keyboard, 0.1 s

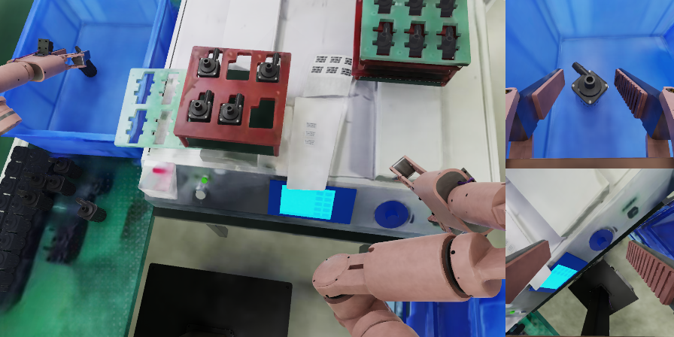R 239 620 157, 5 96 29, 62 19 -76, 81. L -528 760 598, 11 67 74, 99 0 -15, 60. Camera 875, -7 94 33, 100 7 0

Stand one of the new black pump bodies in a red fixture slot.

L> r7 s2
